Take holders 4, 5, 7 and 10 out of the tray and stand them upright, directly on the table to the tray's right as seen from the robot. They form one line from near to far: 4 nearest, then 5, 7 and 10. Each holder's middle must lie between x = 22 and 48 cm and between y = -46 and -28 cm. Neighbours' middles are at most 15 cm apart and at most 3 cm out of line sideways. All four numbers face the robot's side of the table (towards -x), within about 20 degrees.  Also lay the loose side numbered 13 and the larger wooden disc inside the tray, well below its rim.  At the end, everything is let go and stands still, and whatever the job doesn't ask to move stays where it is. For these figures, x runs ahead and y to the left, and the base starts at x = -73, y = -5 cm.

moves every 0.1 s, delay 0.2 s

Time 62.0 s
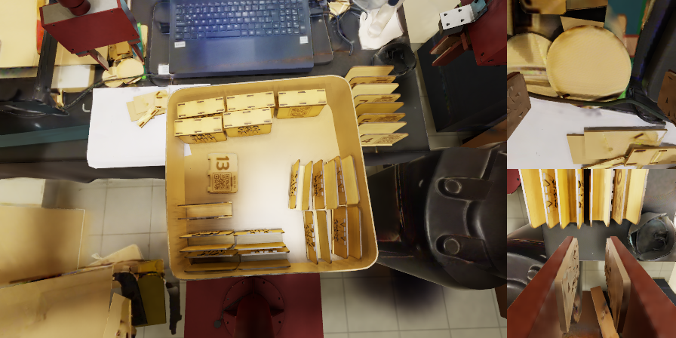C578 R581590319500600499498501600015e636524275 L425628346500600500597500526075e390558283 E500578

L499504499
L499507499
L499511498
L498514498
L498512499
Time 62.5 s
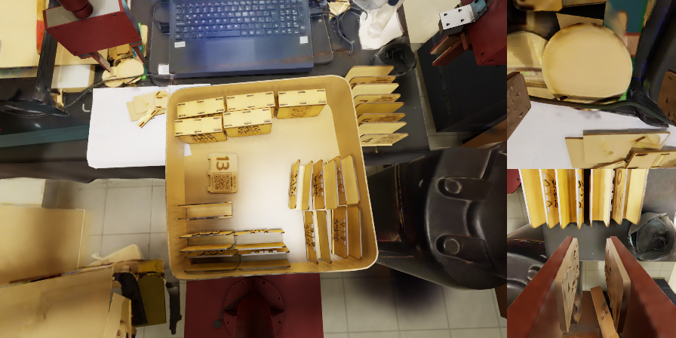C578 R581590319500600499498501600015e636524275 L425631345500600500597500526075e390559283 E500578

L499508499
L499506499
L499506500
L500506500
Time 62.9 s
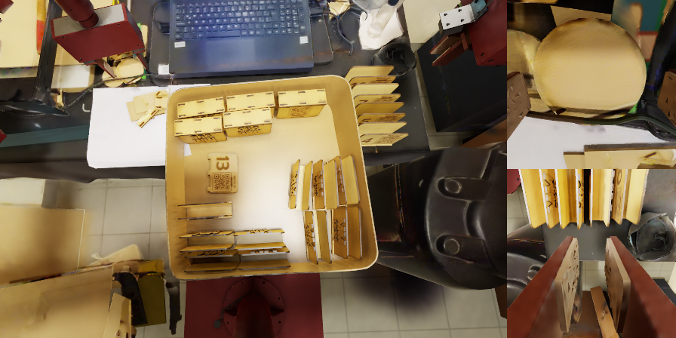C578 R581590319500600499498501600015e636523275 L424635345500600500597500526075e390561282 E500578

L500506500
L499507499
L499503499
L498503499501499500460
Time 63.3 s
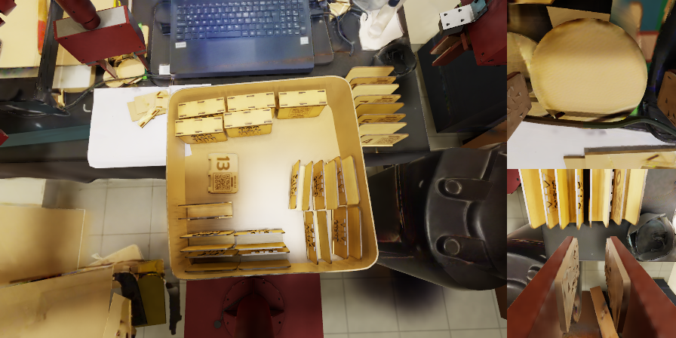C578 R579588319500600500497500600015e635521276 L423633344501600500597499526075e389559281 E500578

L498504499500499500460
L497504499499500501460
L499502500500500500461
L499502499500500500481
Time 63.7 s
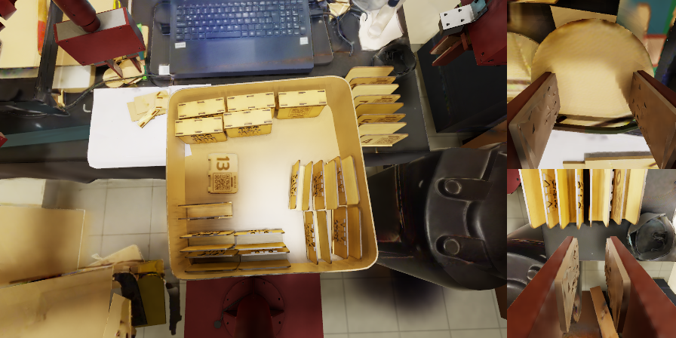C578 R579588319500600500497500600015e635521276 L422634344500600501596500527010e389560281 E500578

hold
hold
hold
hold
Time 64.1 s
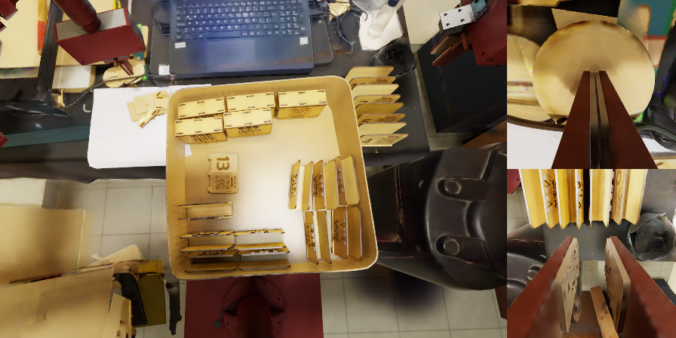C578 R579588319500600500497500600015e635521276 L422634345500600501596500526000e389560281 E500578

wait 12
L500496500500501500514
L500490501500502500509
L499491502500504500527
L499494503500507500527
L499497502500504500540
L500499500500501500537
